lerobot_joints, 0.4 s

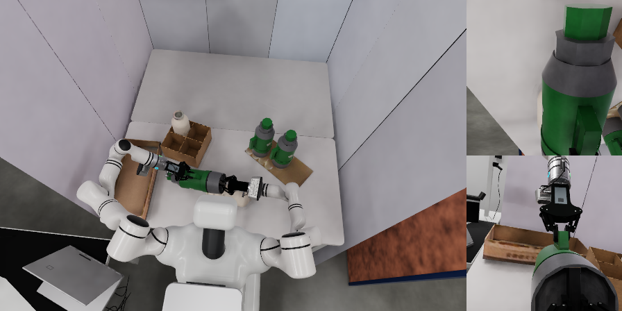R joints 22 115 -95 -54 -76 -70 61, 329 21 168, 16 95 -28, 97 -11 21, 13. L joints -31 -80 104 58 -111 -83 -76, 340 158 205, 0 -76 -65, 98 -12 15, 16. Camera -128 -49 1354, 46 2 -89, 9 -100 2
{"right_j1.pos": 21.7, "right_j2.pos": 115.1, "right_j3.pos": -95.0, "right_j4.pos": -54.1, "right_j5.pos": -76.3, "right_j6.pos": -70.3, "right_j7.pos": 60.8, "right_grip.pos": 20, "left_j1.pos": -30.8, "left_j2.pos": -79.8, "left_j3.pos": 103.7, "left_j4.pos": 58.0, "left_j5.pos": -110.6, "left_j6.pos": -83.0, "left_j7.pos": -75.7, "left_grip.pos": 25}

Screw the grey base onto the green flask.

{"right_j1.pos": 21.3, "right_j2.pos": 116.0, "right_j3.pos": -92.8, "right_j4.pos": -54.4, "right_j5.pos": -78.4, "right_j6.pos": -71.8, "right_j7.pos": 16.4, "right_grip.pos": 0, "left_j1.pos": -30.8, "left_j2.pos": -79.7, "left_j3.pos": 103.7, "left_j4.pos": 57.8, "left_j5.pos": -110.6, "left_j6.pos": -83.2, "left_j7.pos": -75.5, "left_grip.pos": 0}
